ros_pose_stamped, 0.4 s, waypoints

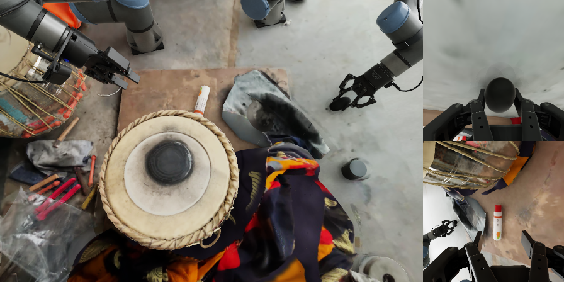R 394 -323 247, 30 60 -74, -34 -66 -67, 62. L 522 382 17, 15 -62 -77, 97 24 0, 44. Camera 795 -213 755, -33 10 -94, 27 96 1
right_pose: {position: {x: 0.3936, y: -0.3233, z: 0.2466}, orientation: {x: -0.907, y: 0.220, z: -0.081, w: 0.348}}
right_gripper: {position: 0.0624}
left_pose: {position: {x: 0.5221, y: 0.3819, z: 0.0173}, orientation: {x: 0.580, y: 0.740, z: -0.210, w: 0.267}}
left_gripper: {position: 0.0445}

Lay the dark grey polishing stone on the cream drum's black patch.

right_pose: {position: {x: 0.3935, y: -0.3232, z: 0.2465}, orientation: {x: -0.907, y: 0.220, z: -0.081, w: 0.349}}
right_gripper: {position: 0.0625}
left_pose: {position: {x: 0.5216, y: 0.3816, z: 0.0243}, orientation: {x: 0.580, y: 0.740, z: -0.211, w: 0.266}}
left_gripper: {position: 0.0040}
